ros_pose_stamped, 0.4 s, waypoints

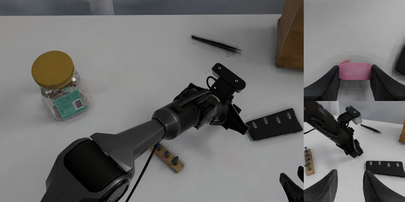R 222 -181 182, 82 43 -37, 42 -90 -10, 29. L 437 -86 32, 44 -37 -82, -66 -75 -2, 36. Camera -15 21 881, 48 7 -87, 5 -100 -5
right_pose: {position: {x: 0.2215, y: -0.1812, z: 0.1816}, orientation: {x: -0.814, y: -0.154, z: -0.536, w: 0.161}}
right_gripper: {position: 0.0292}
left_pose: {position: {x: 0.4372, y: -0.0860, z: 0.0322}, orientation: {x: 0.891, y: -0.340, z: 0.284, w: 0.098}}
left_gripper: {position: 0.0363}

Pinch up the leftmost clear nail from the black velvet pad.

right_pose: {position: {x: 0.3475, y: -0.1639, z: 0.0953}, orientation: {x: -0.842, y: -0.165, z: -0.507, w: 0.080}}
right_gripper: {position: 0.0282}
left_pose: {position: {x: 0.3301, y: -0.0041, z: 0.0702}, orientation: {x: 0.763, y: -0.517, z: 0.382, w: 0.067}}
left_gripper: {position: 0.0334}
